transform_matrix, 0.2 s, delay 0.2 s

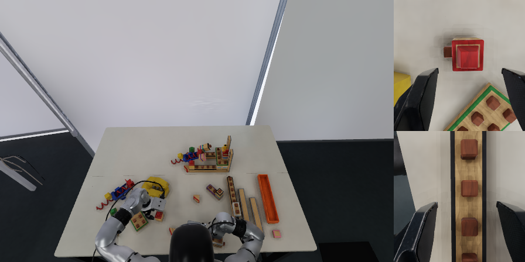R 170 -11 50, 10 49 -87, 97 -23 -1, 47. L 273 177 77, -7 -25 -97, -97 23 1, 55. Camera -64 -9 1015, 67 -3 -74, -4 -100 0
right matrix: 0.203 0.974 0.103 0.170 0.844 -0.228 0.486 -0.011 0.497 -0.011 -0.868 0.050; gripper: 0.047
left matrix: -0.225 -0.972 -0.069 0.273 -0.940 0.235 -0.247 0.177 0.257 0.009 -0.966 0.077; gripper: 0.055

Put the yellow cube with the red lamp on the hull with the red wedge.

right matrix: 0.203 0.974 0.104 0.170 0.843 -0.228 0.487 -0.011 0.497 -0.011 -0.867 0.050; gripper: 0.048
left matrix: -0.213 -0.975 -0.059 0.273 -0.942 0.221 -0.254 0.171 0.261 0.002 -0.965 0.059; gripper: 0.056
